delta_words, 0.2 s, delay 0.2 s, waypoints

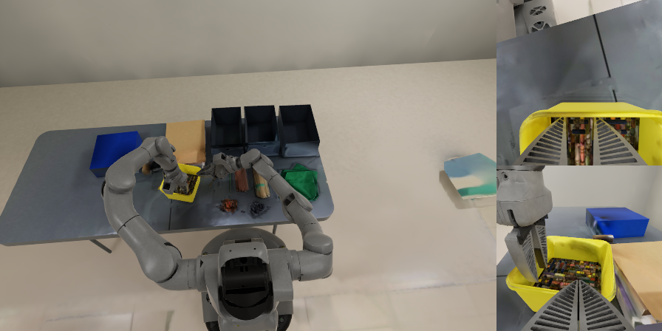R -271 1201 759, -89 45 2, 2 -1 100, 0. L -359 1241 672, 1 100 1, -98 0 19, 35. Camera 1325, -1 83 56, 100 1 0

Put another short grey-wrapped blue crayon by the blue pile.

R near 1 tipaway 0 L right 2 up 2 away 6 tipaway 1 open 2
